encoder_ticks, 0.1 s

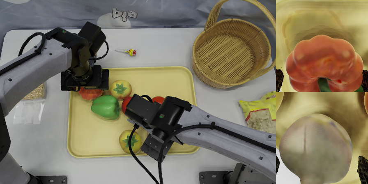R joints 57 92 58 -59 0 2, 134 -91 55, -4 -6 -100, 82 -57 0, 94. L joints -28 110 79 -61 0 -29, 303 139 51, -4 2 -100, 1 -100 -2, 94. Camera 55 -7 721, 32 -2 -95, -3 -100 1
2698,3090,2702,1373,2047,2066,94,1727,3303,2951,1355,2046,1715,94

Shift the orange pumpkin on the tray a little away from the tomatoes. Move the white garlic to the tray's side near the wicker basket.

2703,3100,2686,1432,2046,2082,94,1727,3305,2933,1393,2043,1715,94
